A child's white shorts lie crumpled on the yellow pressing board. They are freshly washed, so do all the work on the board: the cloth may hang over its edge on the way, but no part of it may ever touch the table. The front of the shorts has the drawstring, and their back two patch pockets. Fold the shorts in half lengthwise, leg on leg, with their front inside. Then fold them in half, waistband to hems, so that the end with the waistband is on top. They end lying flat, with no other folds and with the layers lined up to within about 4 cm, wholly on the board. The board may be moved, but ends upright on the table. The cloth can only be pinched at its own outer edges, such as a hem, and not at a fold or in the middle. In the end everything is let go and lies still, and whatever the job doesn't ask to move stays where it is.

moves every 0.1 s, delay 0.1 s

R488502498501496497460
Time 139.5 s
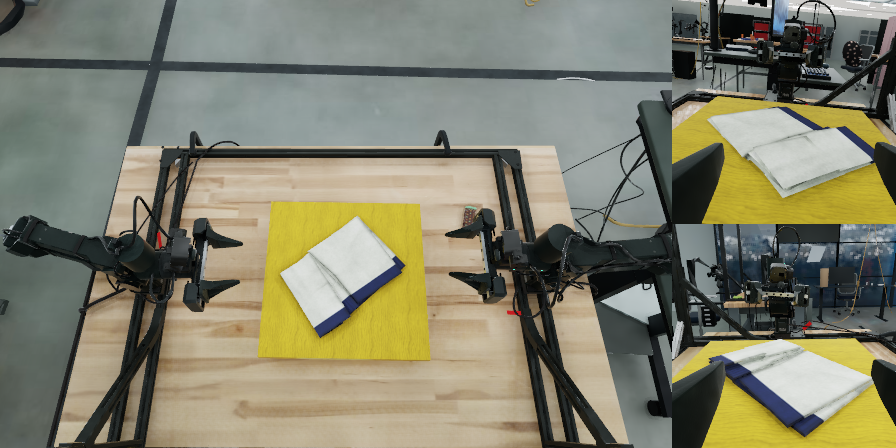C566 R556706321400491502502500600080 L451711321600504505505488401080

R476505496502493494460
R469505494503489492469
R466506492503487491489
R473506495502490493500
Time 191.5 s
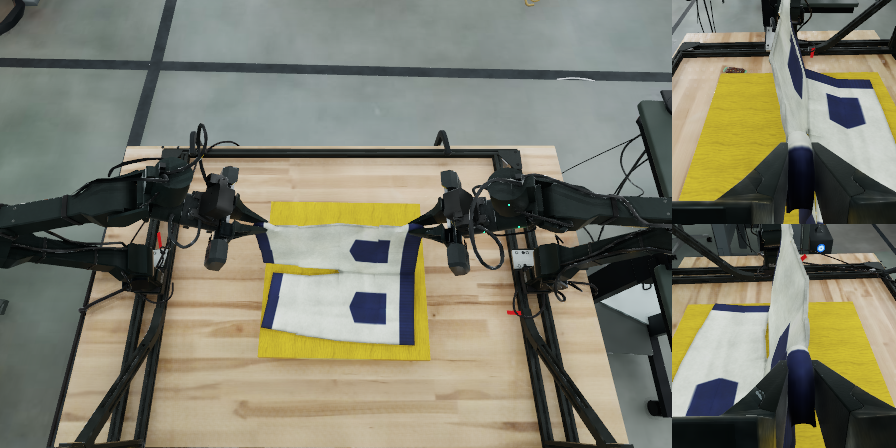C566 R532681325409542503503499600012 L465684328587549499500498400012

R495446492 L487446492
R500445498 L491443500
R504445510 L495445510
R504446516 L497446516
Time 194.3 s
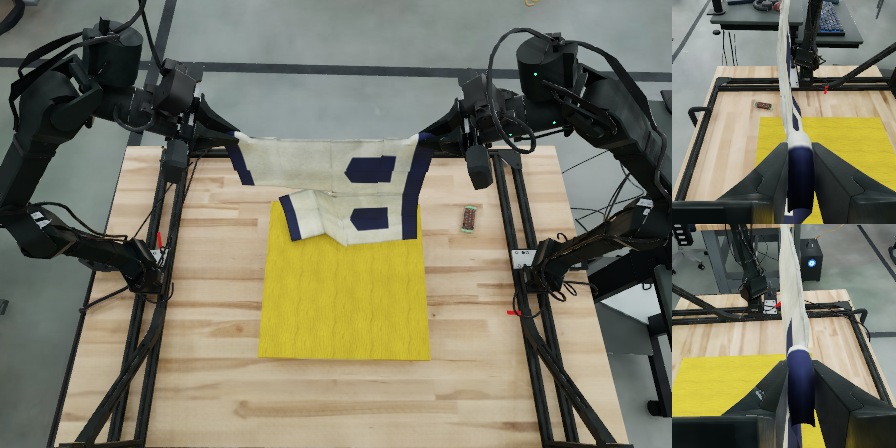C566 R532642347409542503504500600012 L461645349588548499501496400012

R499499503 L500498504
R500498504 L500498505
R500499504 L500499503
L500499500
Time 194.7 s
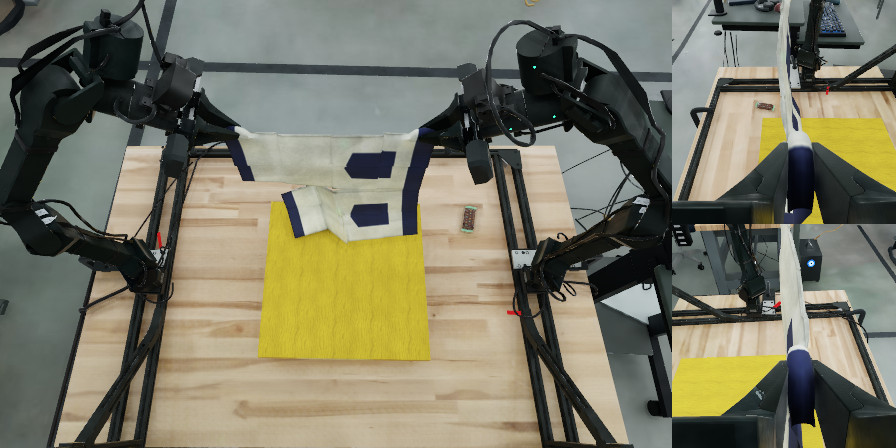C566 R532641348409542503504500600012 L461644351588548499501496400012

hold
hold
hold
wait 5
R502502495 L502502495
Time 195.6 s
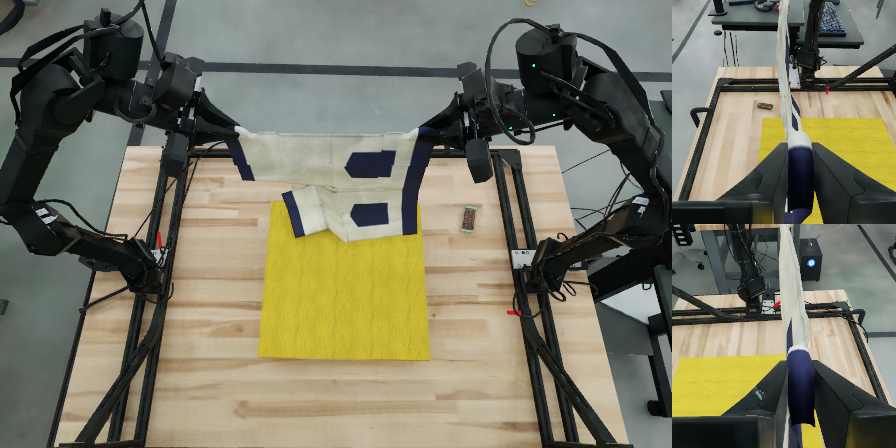C566 R532641348409542503504500600012 L461644351588548499501496400012

R504503489500499500490 L504504490499500500490
R504505486 L504505487
R504505488 L504504487
R503507488499500500490 L503507487499499500490
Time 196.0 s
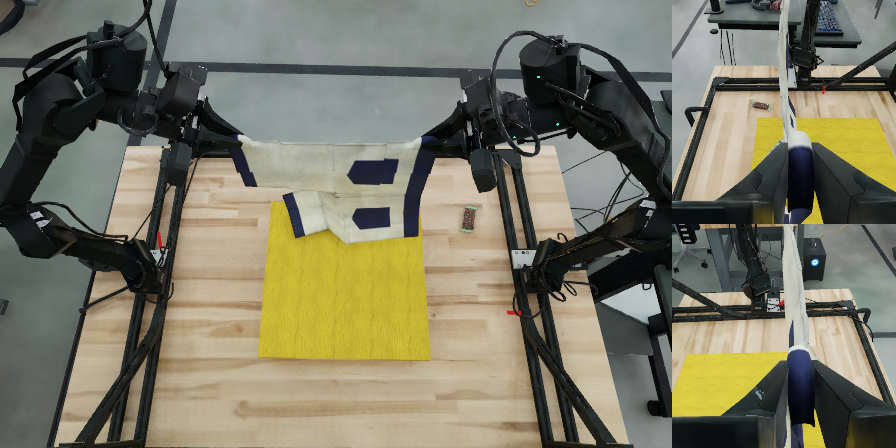C566 R534643344409542502502500600012 L463646347588548499501496400012

R503508489498500500490 L502508489
R502510489498500500490 L502509489498500500490
R502510489498501500490 L502509489
R502509488498501501490 L502509488498500500490
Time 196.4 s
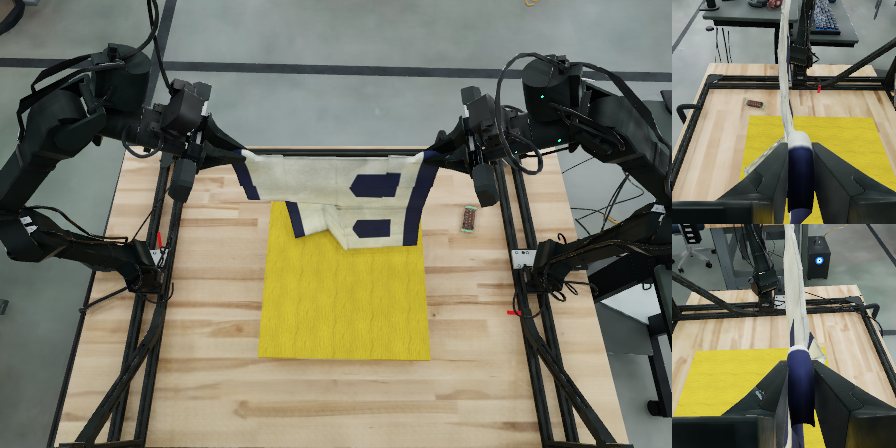C566 R534646339409542501502502600012 L464649342588548498501494400012

R502509489498500501490 L502510489
R502509489 L502509489498500500490
R501506492499500500490 L501506492
R501506492498500500490 L501506492498500500490
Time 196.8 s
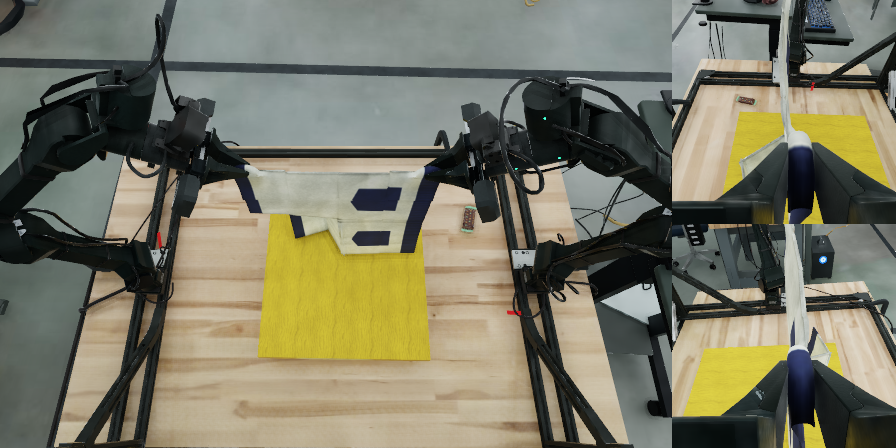C566 R535650334409541500502504600012 L465653337587549497501492400012

R501508491 L501508491
R502510489498500500490 L502509489498500500490
R502510489498501500490 L502510489498500500490
R501509489498501500490 L501509489497500500490
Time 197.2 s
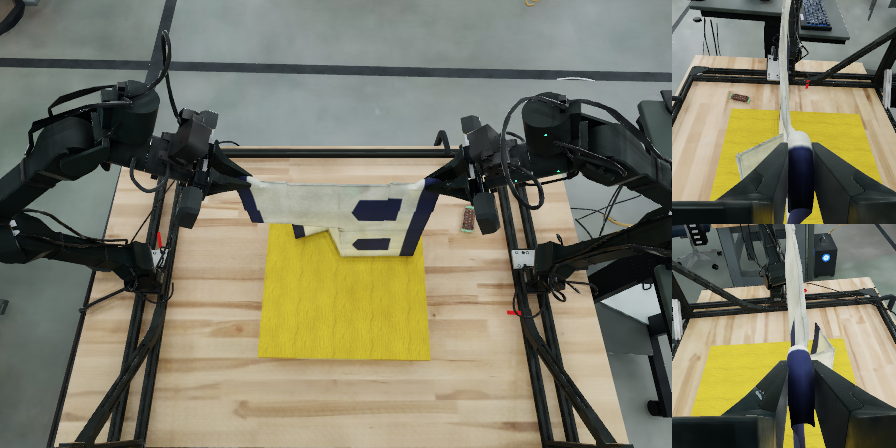C566 R536653331409541499502506600012 L465656334587548496501490401012

R501510489498500500490 L502509489
R501510490498500500490 L502510489498500500490
R501507494 L501506493
R502506492498500500490 L501506494499499500490
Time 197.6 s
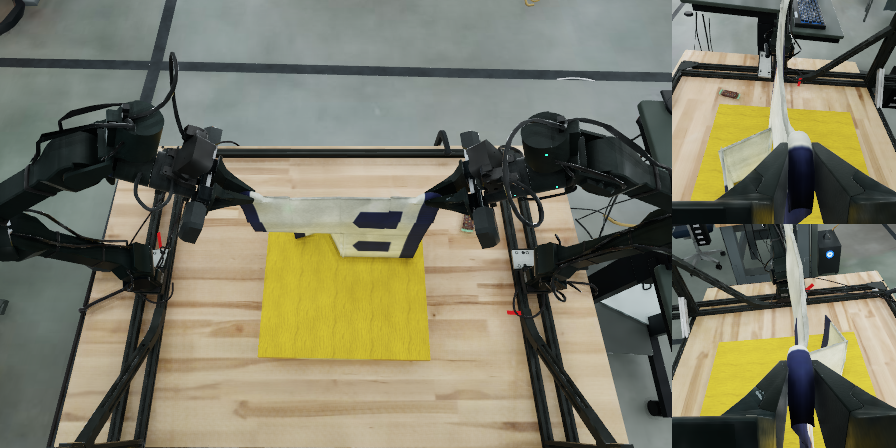C566 R536656326409541498502509600012 L466660329587548494501487401012

R502508491 L501508490498500500490
R501510488498500500490 L502510489
R501511489 L502509489498500500490
R502510490497501500490 L502509489498500500490
